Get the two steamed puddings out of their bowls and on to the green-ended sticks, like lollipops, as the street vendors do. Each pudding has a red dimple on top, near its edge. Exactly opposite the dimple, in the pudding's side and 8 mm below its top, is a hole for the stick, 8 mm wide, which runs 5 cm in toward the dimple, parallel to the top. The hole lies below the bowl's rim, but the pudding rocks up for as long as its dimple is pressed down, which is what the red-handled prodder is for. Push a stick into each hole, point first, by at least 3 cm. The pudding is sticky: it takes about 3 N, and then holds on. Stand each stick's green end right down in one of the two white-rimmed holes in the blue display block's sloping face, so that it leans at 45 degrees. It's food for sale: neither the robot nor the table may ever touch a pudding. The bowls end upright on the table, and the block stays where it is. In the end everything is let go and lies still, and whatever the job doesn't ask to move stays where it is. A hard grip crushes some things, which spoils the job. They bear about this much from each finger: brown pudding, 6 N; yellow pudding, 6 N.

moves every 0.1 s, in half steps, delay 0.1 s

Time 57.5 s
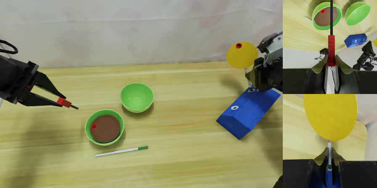C554 R594610353481544588590473534005 L459588305543588519539462584014

R497488503
R497488503
R497488503
R497488503
R499490502
R499492502
R499494502
R498498500500498498496
R500502498497496497496
R501508496497496497496
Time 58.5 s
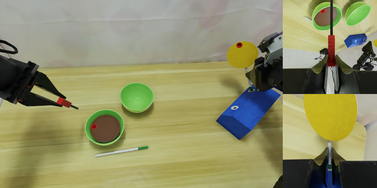C554 R594609353480543588590472534005 L459588305543588519539462584014

R503514493495496497496
R504520493493496497496
R508524490493498497496
R511528487491500498496
R511530487491502498496
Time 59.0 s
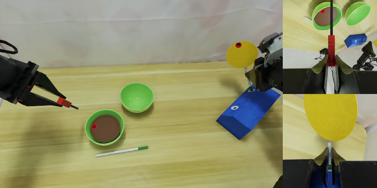C554 R593609353478543588589471536005 L459588305543588519539462584014

R511530487491502498496
R511530487491502498496
R510528489491502498496
R510526489491502498496
R510526491491504498496
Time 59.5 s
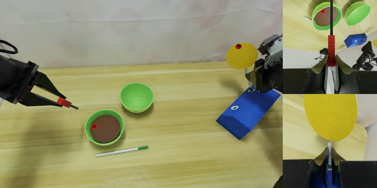C554 R594609352477542588588471537005 L459588305543588519539462584014

R510526491491504498496
R510524491491504498496
R508524492492504500496
R508522492492504500496
R507518494492504500496
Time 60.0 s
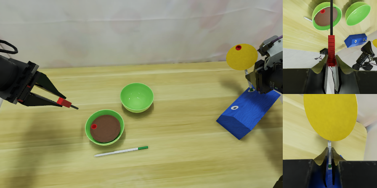C554 R594611352478543587588471537005 L459588305543588519539462584014

R501510498
R500506500
R500506500
R498504500
R498504499
R500504500
R502504500
R504504499
R503504497
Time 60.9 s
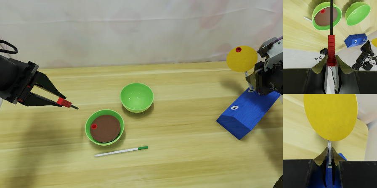C554 R595612352478545587588471537005 L459588305543588519539462584014

R501504498
hold
R500504498498500500518
R501504498498500500518
R500502498500500500515
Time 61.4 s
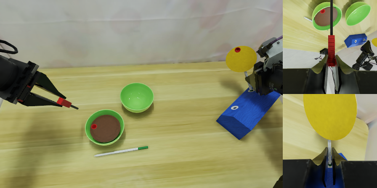C554 R595613351479547586589472537014 L459588305543588519539462584014

R497490505506498501500
R497486495504496501500
R495488481500494502500
R490480459496492501500
R486468440496490501500
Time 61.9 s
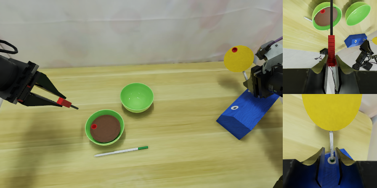C554 R596615349480550584589474537021 L459588305543588519539462584014

R460470433496482499500
R434486431491474498500
R433508442487474499500
R421522445485470497495
R418524447485470497495
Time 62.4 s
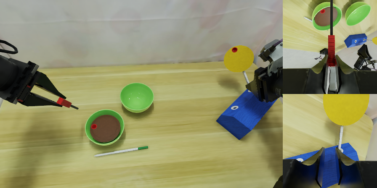C554 R589608340475552582585472544021 L459588305543588519539462584014

R414518448488470495500
R417516452490472494500
R421516453490474494500
R425518454490476494500
R425520454490476494500
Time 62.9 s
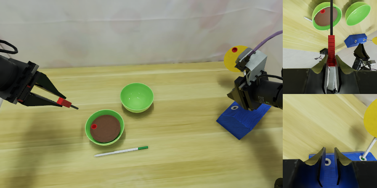C554 R571610332461559571573473563017 L459588305543588519539462584014

R424518456490476494500
R422520457489476496500
R424518458489476496500
R425518460487476497500
R421516463489476496500
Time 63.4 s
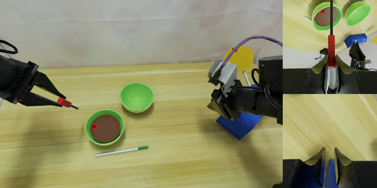C554 R554614324450565557557475578017 L459588305543588519539462584014

R444504478494484499500
R441496483496484501500
R434494483497482503500
R418496476494476501500
R434494481495480503500
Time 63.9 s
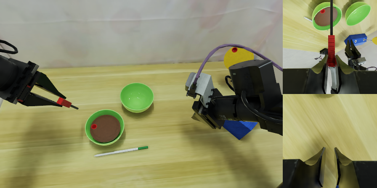C554 R542619317445571543543480588017 L459588305543588519539462584014

R436494482495482503500
R431496477495480503500
R416502468492474502500
R433498477495478503500
R433496479493480504500
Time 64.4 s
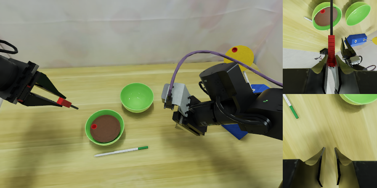C554 R529622310441576529527484595017 L459588305543588519539462584014

R424498475493476504500
R410502466488470503500
R431500469491476504500
R433500469489476505500
R428502464488474503500
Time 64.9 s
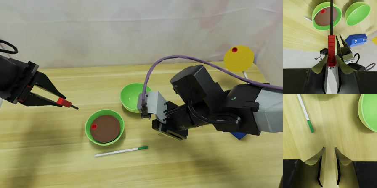C554 R517624306441579517513488598017 L459588305543588519539462584014

R411506455486468501500
R433504458486474501500
R444502464488478501500
R451502466488478503500
R447504467488478503500
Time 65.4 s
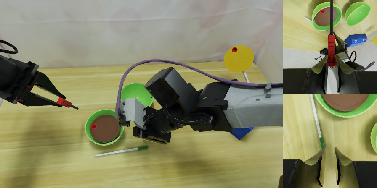C554 R505626301441580506501493600017 L459588305543588519539462584014

R451504464488478501500
R459502466490480500500
R466498471490482502500
R473500473490484502500
R478502474490484502500
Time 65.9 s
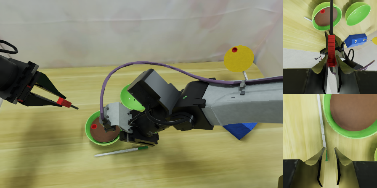C554 R497627298442581499493496600017 L459588305543588519539462584014

R476502475490484502500
R475500473492484502500
R475500473492486502500
R480498476492486502500
R485498479492488502500
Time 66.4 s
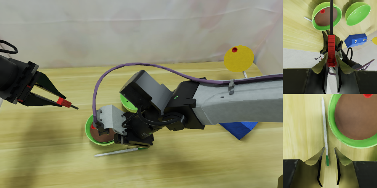C554 R494628297442582495489497599017 L459588305543588519539462584014

R490498482492490502500
R492498483492492502500
R492498483493492504500
R492498483493492504500
R492498485495492503500
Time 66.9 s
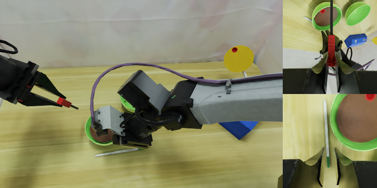C554 R493628296442581493487499599017 L459588305543588519539462584014

R493498489497494503500
R497500495
hold
hold
hold
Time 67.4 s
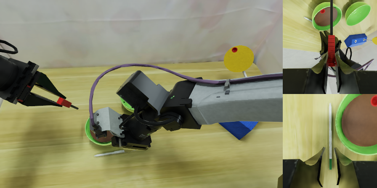C554 R492628294441580490484501599017 L459588305543588519539462584014

hold
R499510502
R495520503504500499500
R495520503
R495520505
R494516508505502505500
R494518508505502505500
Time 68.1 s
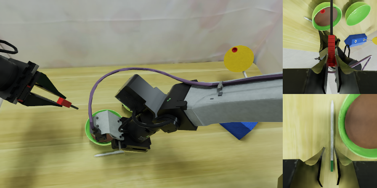C554 R493631293443581488483502598017 L459588305543588519539462584014

R497524507
R503526503
R503524503
R503522503
R501516504
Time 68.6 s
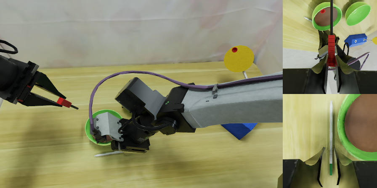C554 R492633294442581489483502599017 L459588305543588519539462584014

R503514503
R503512503
R503510503
R503512503
R503510503
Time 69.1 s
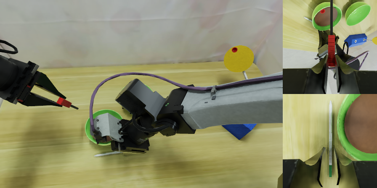C554 R492634294442581489483501599017 L459588305543588519539462584014

R499504504
R499502504
R501500504
hold
hold
